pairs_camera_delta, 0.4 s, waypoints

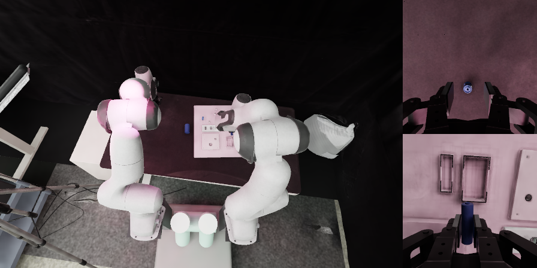R 187 -22 1285, -4 45 89, -100 4 -7, 13. L -312 -189 1386, -1 44 90, 100 4 -1, 36. Camera 1209, 2 -47 -88

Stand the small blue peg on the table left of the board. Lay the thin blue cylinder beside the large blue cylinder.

R: position x=-61 y=-11 z=-5 rotation rx=-1.3 ry=+1.5 rz=+0.4 grip=-13 | L: position x=-16 y=+0 z=-38 rotation rx=-1.9 ry=+4.6 rz=+10.7 grip=+1
